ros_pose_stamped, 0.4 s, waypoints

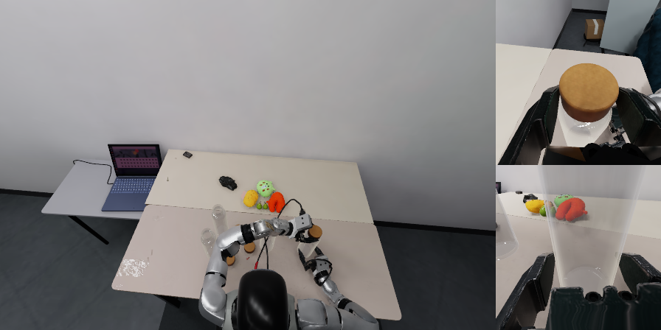R 264 -201 49, 91 38 -15, 39 -92 0, 62. L 268 -198 205, 8 -93 -36, -100 -9 2, 49. Camera -86 37 1017, 64 3 -77, 6 -100 0
right_pose: {position: {x: 0.2638, y: -0.2011, z: 0.0494}, orientation: {x: -0.744, y: -0.151, z: -0.638, w: 0.129}}
right_gripper: {position: 0.0624}
left_pose: {position: {x: 0.2682, y: -0.1981, z: 0.2050}, orientation: {x: 0.613, y: -0.553, z: 0.411, w: 0.387}}
left_gripper: {position: 0.0490}

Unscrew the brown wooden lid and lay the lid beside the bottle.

right_pose: {position: {x: 0.2633, y: -0.1996, z: 0.0483}, orientation: {x: -0.750, y: -0.124, z: -0.642, w: 0.105}}
right_gripper: {position: 0.0214}
left_pose: {position: {x: 0.2640, y: -0.1998, z: 0.2092}, orientation: {x: 0.694, y: -0.445, z: 0.472, w: 0.313}}
left_gripper: {position: 0.0068}
